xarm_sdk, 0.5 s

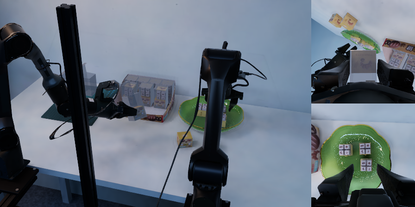R 461 -281 80, 32 1 -95, 4 -100 0, 61. L 266 7 128, 58 -72 -38, 55 69 -47, 47. Camera -732 -358 803, 82 23 -52, 26 -96 0
right.set_servo_cartesian([461.4, -280.5, 80.0, -179.9, -18.8, 2.1])
right.set_gripper_position(522)
left.set_servo_cartesian([265.6, 6.5, 128.0, -128.7, 53.0, -173.6])
left.set_gripper_position(397)

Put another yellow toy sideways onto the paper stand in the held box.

right.set_servo_cartesian([466.8, -283.1, 60.0, -180.5, -18.7, 1.8])
right.set_gripper_position(531)
left.set_servo_cartesian([264.6, 8.1, 123.8, -129.9, 53.0, -174.8])
left.set_gripper_position(313)
